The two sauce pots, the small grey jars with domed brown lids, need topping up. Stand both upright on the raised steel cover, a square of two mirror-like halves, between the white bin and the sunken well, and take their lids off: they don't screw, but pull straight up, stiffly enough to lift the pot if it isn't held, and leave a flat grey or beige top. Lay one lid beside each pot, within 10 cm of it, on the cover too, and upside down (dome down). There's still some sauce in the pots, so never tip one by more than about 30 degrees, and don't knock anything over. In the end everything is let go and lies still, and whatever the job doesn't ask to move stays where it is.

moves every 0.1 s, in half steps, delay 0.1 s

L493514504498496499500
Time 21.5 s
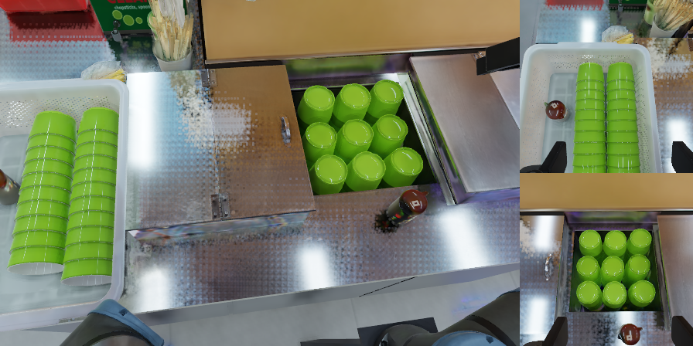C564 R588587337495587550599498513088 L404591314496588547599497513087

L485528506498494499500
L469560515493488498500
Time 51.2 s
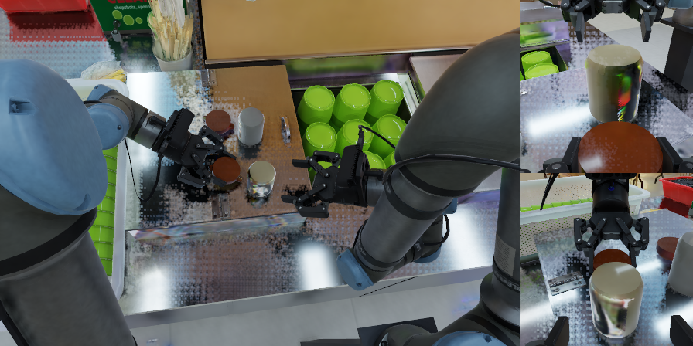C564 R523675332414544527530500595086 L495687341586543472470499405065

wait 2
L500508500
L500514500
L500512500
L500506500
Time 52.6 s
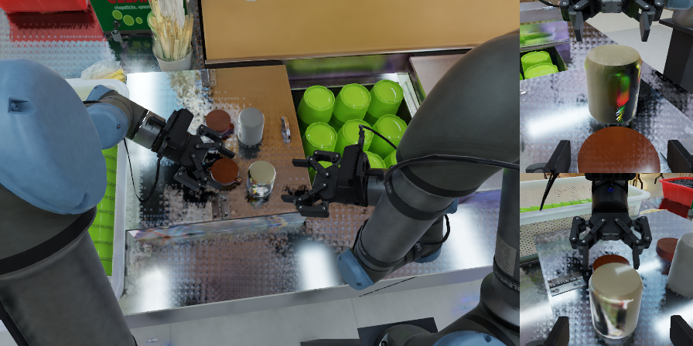C564 R523675332414544527530500595086 L493684341586543472470499405081

L459396515
L451388517
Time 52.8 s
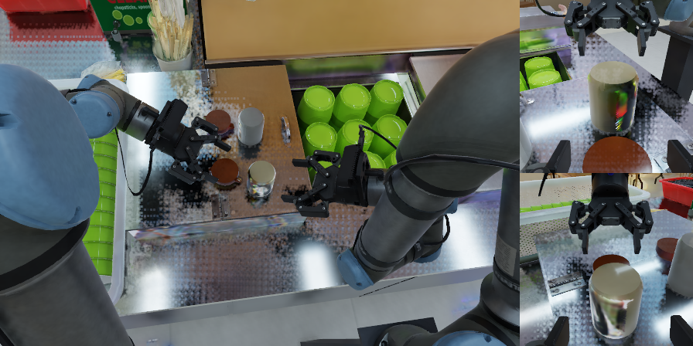C564 R523675332414544527530500595086 L490676342586543472470499405081

L447394518
L453408517
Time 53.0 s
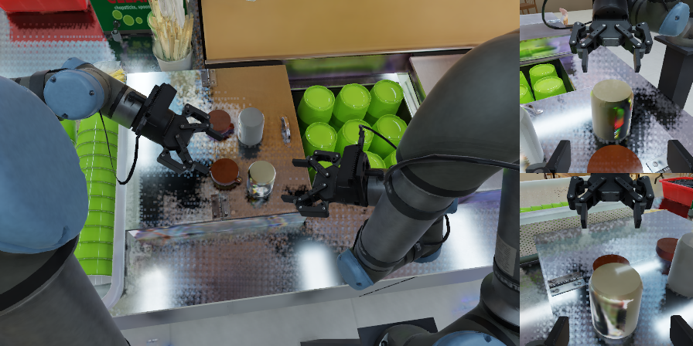C564 R523675332414544527530500595086 L486665344586543472470499405081

L464436512
L473452509
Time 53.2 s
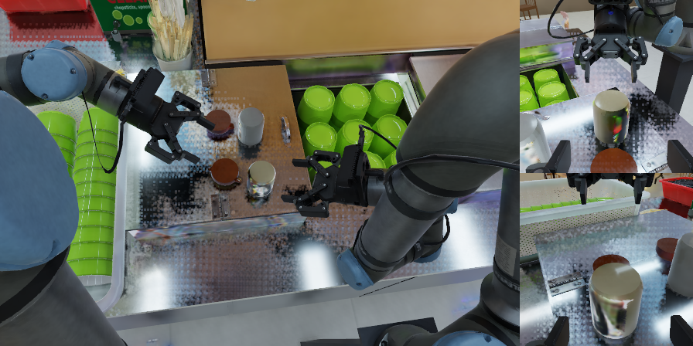C564 R523675332414544527530500595086 L482659345586543472470499405081

L487478506
L495488503
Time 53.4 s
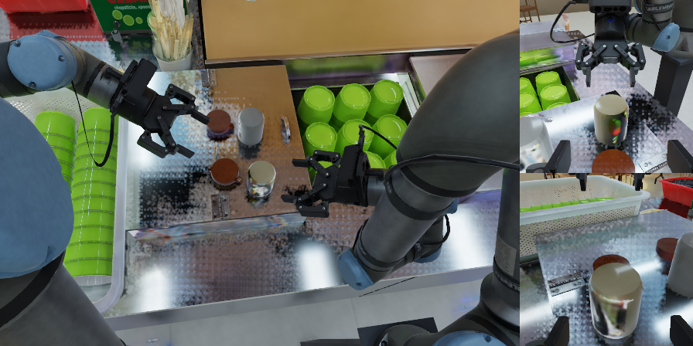C564 R523675332414544527530500595086 L480656345586543472470499405081

hold
hold
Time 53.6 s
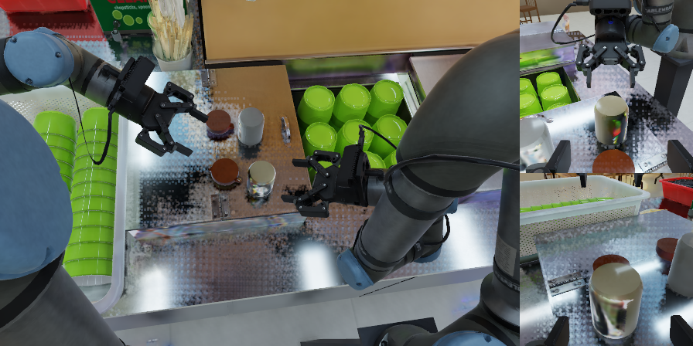C564 R523675332414544527530500595086 L480656345586543472470499405081

hold
hold
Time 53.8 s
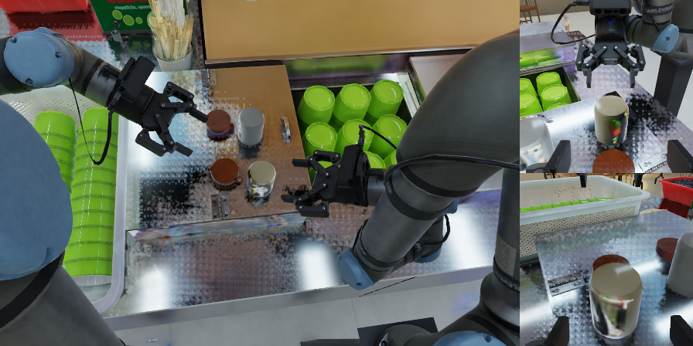C564 R523675332414544527530500595086 L480656345586543472470499405081

hold
hold
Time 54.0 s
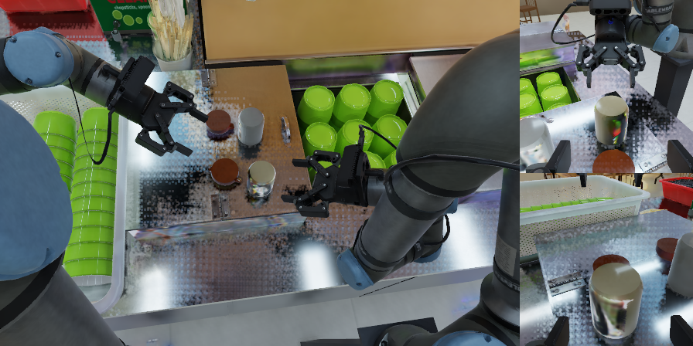C564 R523675332414544527530500595086 L480656345586543472470499405081

hold
hold
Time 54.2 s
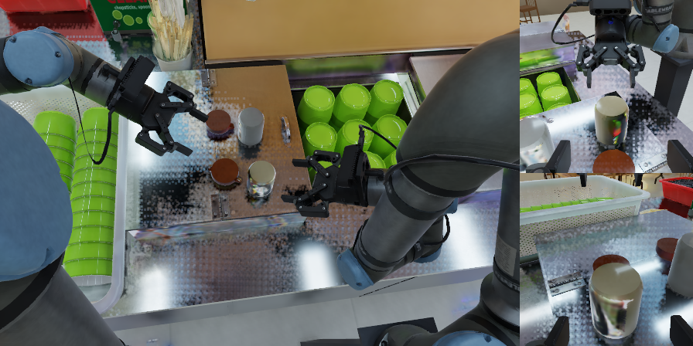C564 R523675332414544527530500595086 L480656345586543473470500405081

hold
hold
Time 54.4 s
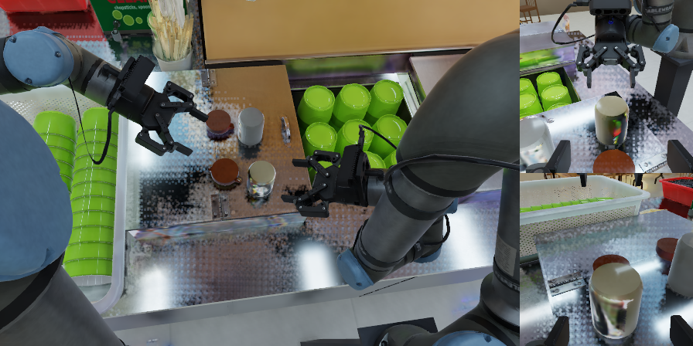C564 R523675332414544527530500595086 L480656345586543473470500405081

hold
hold
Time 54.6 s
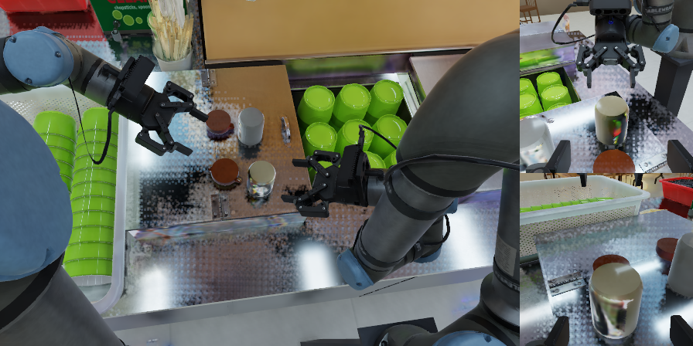C564 R523675332414544527530500595086 L480656345586543473470500405081

done
